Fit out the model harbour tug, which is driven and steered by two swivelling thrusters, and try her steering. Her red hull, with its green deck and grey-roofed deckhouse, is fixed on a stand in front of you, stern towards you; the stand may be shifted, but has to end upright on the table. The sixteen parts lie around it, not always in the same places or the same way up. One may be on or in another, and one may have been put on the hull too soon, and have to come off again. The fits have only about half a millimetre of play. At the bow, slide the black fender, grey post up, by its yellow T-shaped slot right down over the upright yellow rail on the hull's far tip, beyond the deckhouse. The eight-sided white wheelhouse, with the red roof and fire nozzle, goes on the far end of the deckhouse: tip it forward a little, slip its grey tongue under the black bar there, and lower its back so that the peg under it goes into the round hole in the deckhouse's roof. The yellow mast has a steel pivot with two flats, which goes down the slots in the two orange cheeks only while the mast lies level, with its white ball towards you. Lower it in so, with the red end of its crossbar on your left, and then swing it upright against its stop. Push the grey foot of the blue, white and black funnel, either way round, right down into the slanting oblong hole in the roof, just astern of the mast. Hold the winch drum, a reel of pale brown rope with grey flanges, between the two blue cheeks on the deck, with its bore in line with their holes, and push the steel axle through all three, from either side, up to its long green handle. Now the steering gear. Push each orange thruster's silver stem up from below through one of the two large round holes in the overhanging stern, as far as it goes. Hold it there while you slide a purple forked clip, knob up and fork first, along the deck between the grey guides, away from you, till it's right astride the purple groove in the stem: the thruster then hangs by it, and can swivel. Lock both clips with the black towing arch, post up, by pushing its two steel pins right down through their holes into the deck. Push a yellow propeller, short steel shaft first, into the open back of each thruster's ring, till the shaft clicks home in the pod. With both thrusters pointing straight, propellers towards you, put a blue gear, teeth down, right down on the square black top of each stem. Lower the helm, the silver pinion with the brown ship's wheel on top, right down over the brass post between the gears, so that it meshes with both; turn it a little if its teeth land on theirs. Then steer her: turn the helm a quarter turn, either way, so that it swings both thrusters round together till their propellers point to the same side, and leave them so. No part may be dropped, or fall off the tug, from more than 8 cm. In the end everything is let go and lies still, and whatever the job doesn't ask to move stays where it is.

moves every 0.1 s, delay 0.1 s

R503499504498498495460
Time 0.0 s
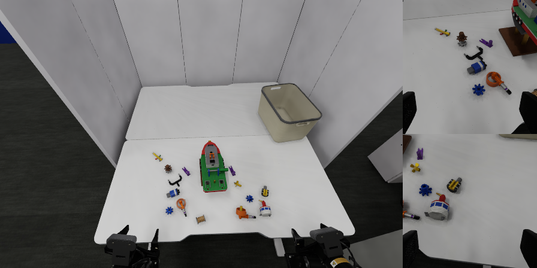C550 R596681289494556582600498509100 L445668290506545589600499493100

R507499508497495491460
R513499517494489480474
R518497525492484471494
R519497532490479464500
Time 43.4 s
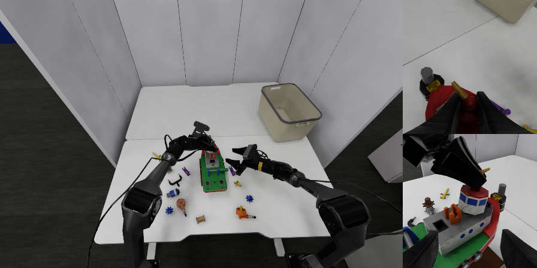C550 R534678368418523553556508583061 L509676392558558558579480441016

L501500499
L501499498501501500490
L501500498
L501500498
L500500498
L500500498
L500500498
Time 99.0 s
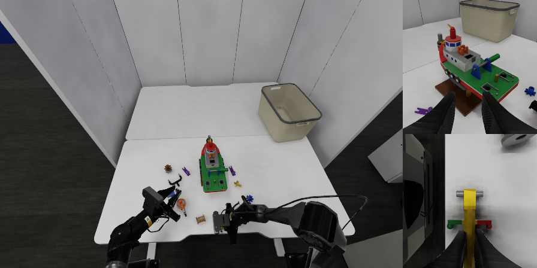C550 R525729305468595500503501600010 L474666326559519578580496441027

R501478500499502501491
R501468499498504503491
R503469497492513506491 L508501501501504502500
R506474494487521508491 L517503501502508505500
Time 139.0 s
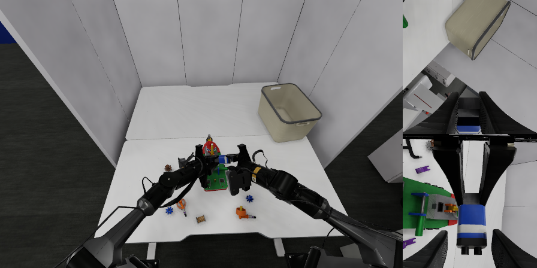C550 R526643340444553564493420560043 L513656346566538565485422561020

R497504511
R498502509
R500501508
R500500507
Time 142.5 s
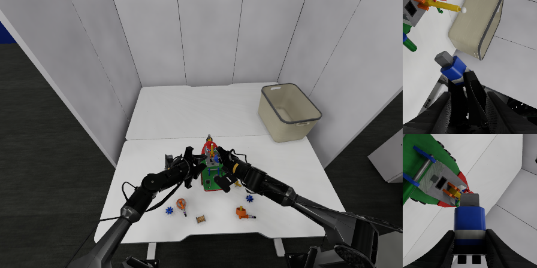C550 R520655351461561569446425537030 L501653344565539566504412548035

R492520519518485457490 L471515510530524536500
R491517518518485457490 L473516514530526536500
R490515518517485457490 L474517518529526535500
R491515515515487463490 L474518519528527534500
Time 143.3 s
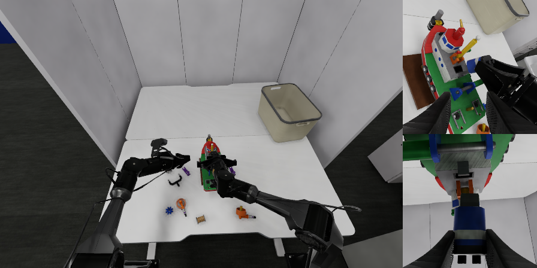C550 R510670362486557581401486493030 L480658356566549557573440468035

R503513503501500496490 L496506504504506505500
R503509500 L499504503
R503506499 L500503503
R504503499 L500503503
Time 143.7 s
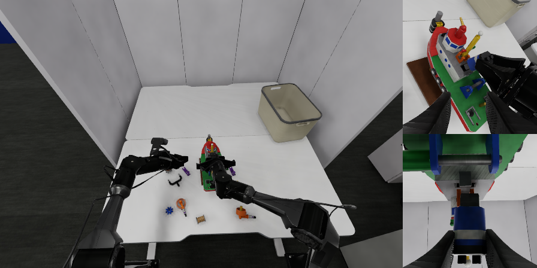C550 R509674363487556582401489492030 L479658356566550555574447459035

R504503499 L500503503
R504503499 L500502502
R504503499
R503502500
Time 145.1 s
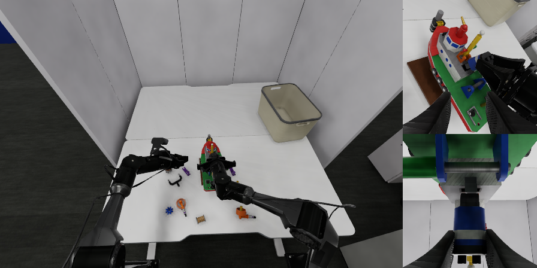C550 R510675363489555583401491493030 L479659357566551555574447459035

R501504500499501499490
R501504501
R501504501
R501503501
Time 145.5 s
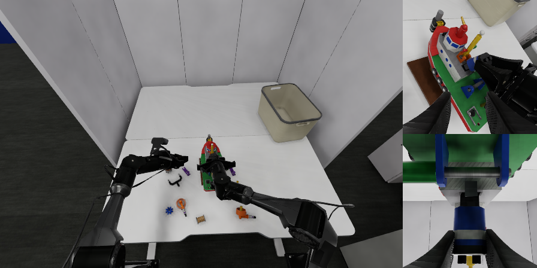C550 R510676364489556582401492493030 L479659357566551555574447459035

hold
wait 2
R500505499499500498490
R501508499
R501507499499501498490
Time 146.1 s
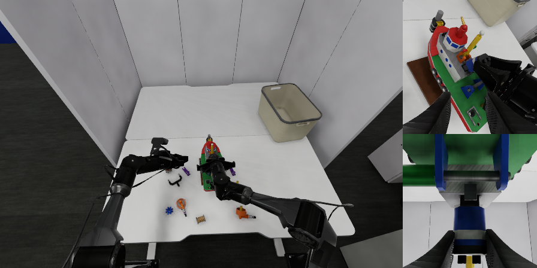C550 R510677364489556582401492493030 L479659357567551555574447459035

R500506498
R500507497499500498490
R499507496
R498507495499499498490
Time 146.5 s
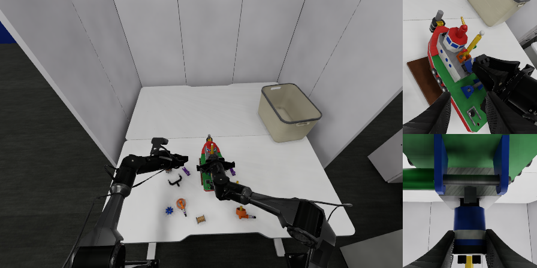C550 R510678364490556582401493493030 L479659357567551555574447459035

R499507496
R499507496
R500506497
R501504498499500499490
R501504498
R502504499
R502504499
R502504499
R501504499
R501504498
R501504498
R501504499
R501503499
R501503499
R501503499
R501503499
R501503499
R501503499
R501502499
R501502501499501500490
R502503503
R501505504499502500490
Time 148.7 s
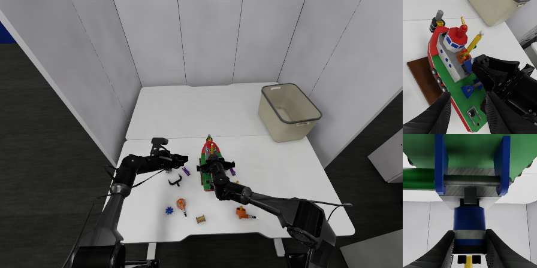C550 R510678364490556582401494492030 L479659357567551555574447459035

R500508504499502499490
R500507504
R500507503
R500507503
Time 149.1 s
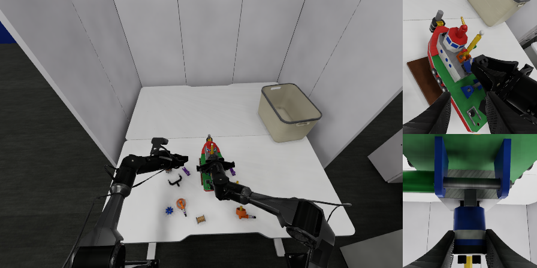C550 R509679364490556582400494492030 L479659357567551555574447459035

R500507503
R500506503
R500506503
R500506503
R500506503
R500505502
R500505502
R500505502
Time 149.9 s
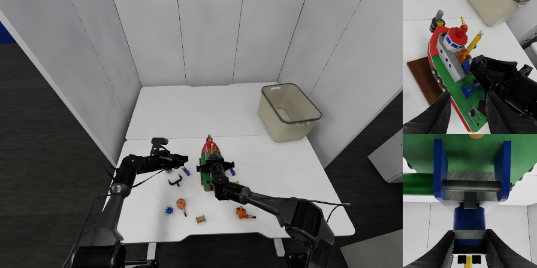C550 R509679364491557582400494492030 L479659357567551555574447459035

R500504502
R500503502
R500502502
hold
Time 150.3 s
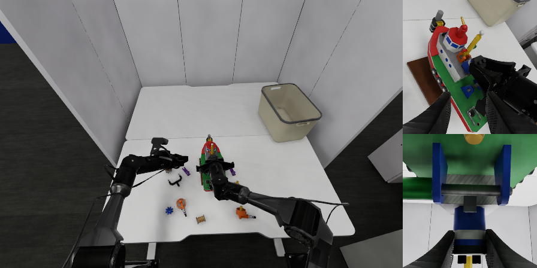C550 R509680364492557582400495493030 L479659357567551555574447459035

hold
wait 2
R500496500501499500514
R499491499502499500507
R499492499502499500505
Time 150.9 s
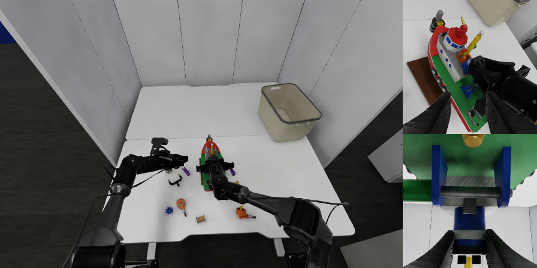C550 R509681364492557582400495494030 L479659357567551555574447459035

R498487499503498501500
R498483499503498502500
R497482499503498502500
R497481500504498502500
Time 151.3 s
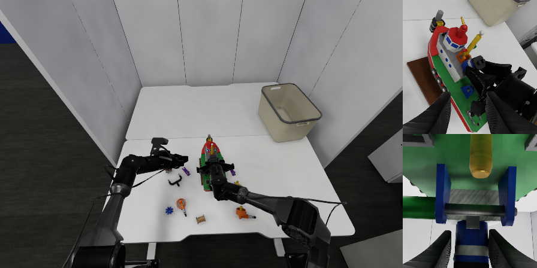C550 R510684364493559580400496494036 L479659357567551555574447459035

R497481500504498502500
R497482500503498502500
R497485500503499502500
R497490500
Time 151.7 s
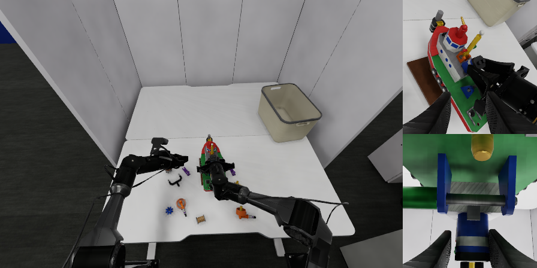C550 R510682364492558581400495494036 L479659357567551555574447459035

R497494500
R498496500
R498498500
hold
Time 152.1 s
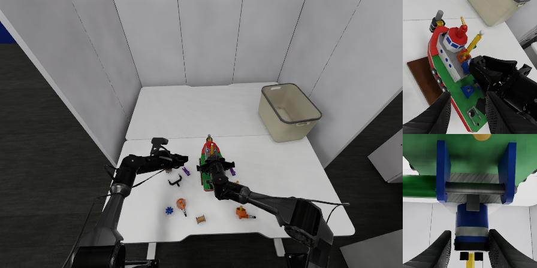C550 R510680365492557582400495493036 L479659357567551555574447459035

hold
hold
hold
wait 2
R501501500500500499516 L500500501500500500513
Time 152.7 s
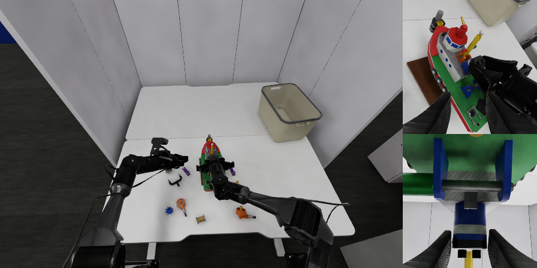C550 R509680364491556582400495493036 L479659357567551555574447459035

R501501500500500499516 L500500500500500500513
R500501500500500500509 L500500500500500500507
hold
R501497497
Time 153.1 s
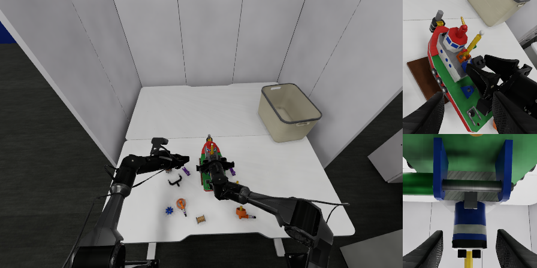C550 R509679364491556582400495493052 L479659357567551555574447459047

R501493494
R503485489499501501500 L505510496497502503500
R506479486499501502500 L510520492495504505500
R515481490497503511500 L520540482491510512500
R522486496495505520500 L527557472487515518500
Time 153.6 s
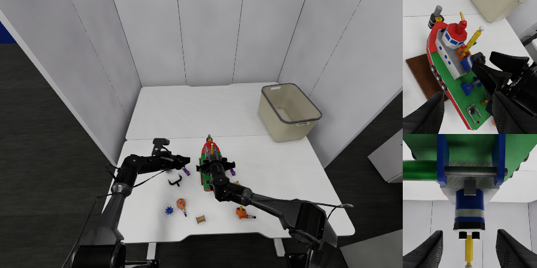C550 R510676362491556582400494493052 L480660356567552553574447459047

R531498501492508531500 L529571461485520524500
R537506506490510539500 L526576456486522527500
R538511504487511544500 L521576451489524530500
R535512502486511545500 L516575449491526532500
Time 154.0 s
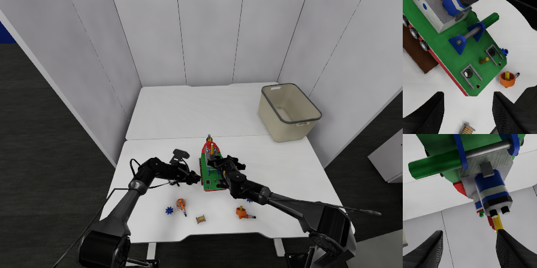C550 R519671362483557580406467503052 L491679346562572530575456450047

R529510498485511544500 L509571448495529534500
R526510496484511544500 L504568448498531535500
R524509492483511544500 L498561453502533535500
R523508490482511544500 L495554459505534533500
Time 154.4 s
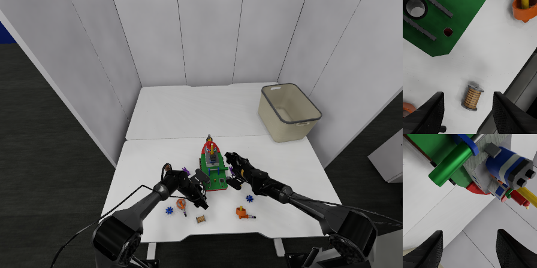C550 R532674363467557575433430524052 L498702328539592505567476430047

R521506485481511543500 L493540471506528526500
R520505482480511543500 L494528481506522519500
R519504479479511543500 L495515491505513510500
R517502477478512544500 L496508497503506505500
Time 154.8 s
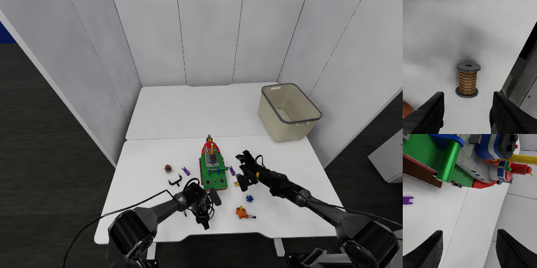C550 R542676360452553570474415546052 L498716316510600500544496410047

R515500475478512544500 L497504500502503502500
R514498473477511544500 L498504500
R512496471477510543500 L498504499
R511494469476510543500 L498503499
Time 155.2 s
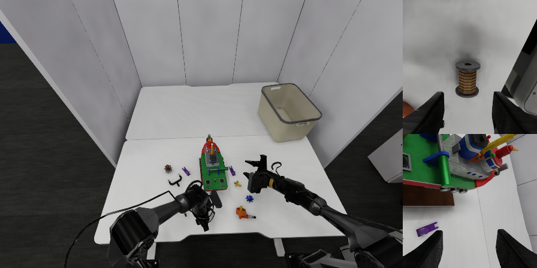C550 R551678352439543567525430567052 L498717316507600502540499409047

R509493467476508543500 L498503499
R508492466476507543500 L499502500
R506490466477506541500
R505489466477505540500
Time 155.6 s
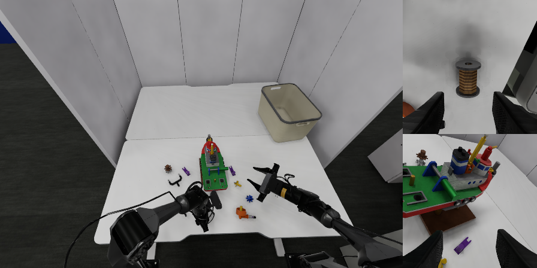C550 R555678342430530565557468576052 L498718316506600503539500408047

R503490472482503532500
R502492478486502525500
R500494487493501515500
R500496493497500508500
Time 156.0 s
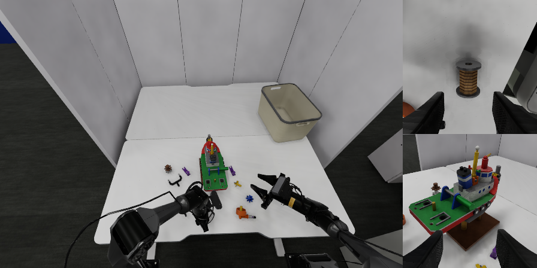C550 R557676334425519564565503576052 L498718316506600503539500408047

R499497496499500504500
R500497498499500503500
R499498498
R500498498
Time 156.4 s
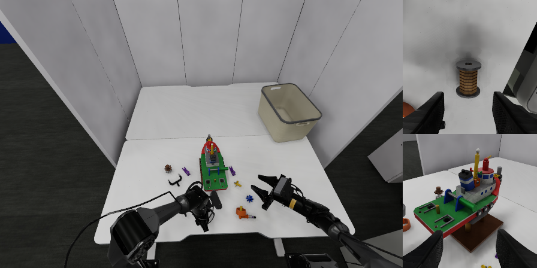C550 R557676333425518564565507575052 L498718316506600503539500408047

R500498498
hold
hold
hold
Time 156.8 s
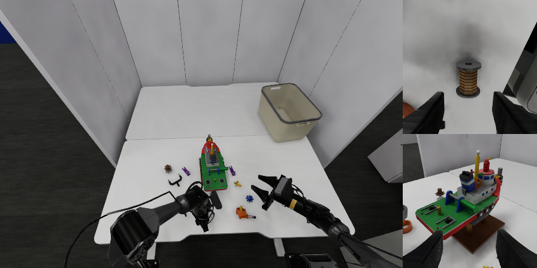C550 R557675333425517563565508575052 L498718316506600503539500408047

hold
hold
L500505500
L500511500
L500518500
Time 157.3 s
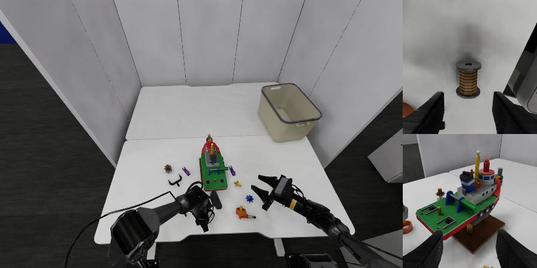C550 R557675333425517563565508575052 L498719316506600503539500408047

L501521500
L501520501
L501513501
L501510501
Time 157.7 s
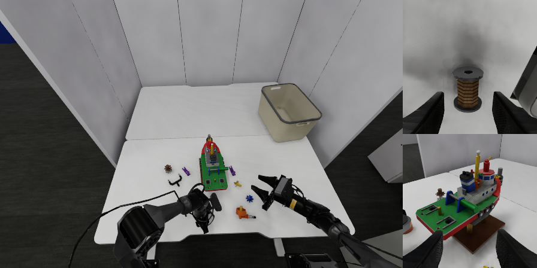C550 R557675333425517563565508575052 L498725315506600502539500408047

L500509501
L500510501
L500509501
L500507501
